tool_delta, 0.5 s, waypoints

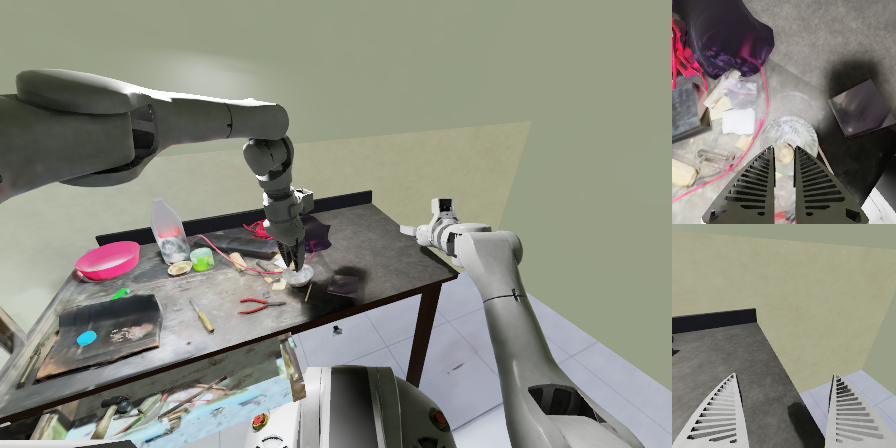R 270 433 753, 2 42 91, 100 -1 -2, 119. L -125 464 612, 3 98 18, 81 8 -58, 25. Base. Camera 527, -1 48 88, 100 1 0

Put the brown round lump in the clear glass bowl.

R500500500500500500500 L504504518501501498494 B500500500
